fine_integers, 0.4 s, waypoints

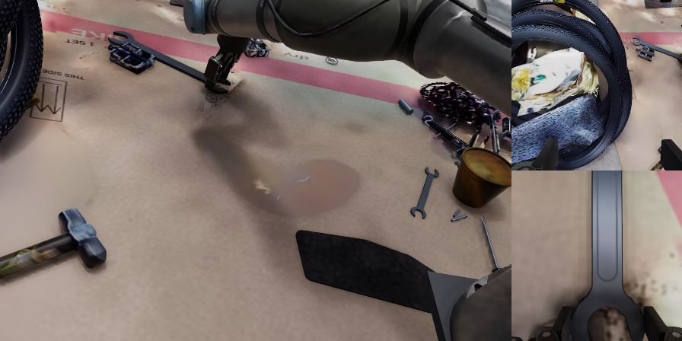R 856 -70 20, 8 17 -98, 90 -43 1, 66. L 368 441 749, 48 -1 -88, -1 -100 0, 87. Camera -237 -61 708, 75 -11 -66, 3 -98 20
85583,-6976,1986,-25647,-16267,-2445,6589,36800,44062,74862,30423,-177,7699,8739

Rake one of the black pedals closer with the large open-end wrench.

85465,-7091,2283,-25703,-16290,-2132,2522,36801,44063,74864,30423,-178,7700,8743
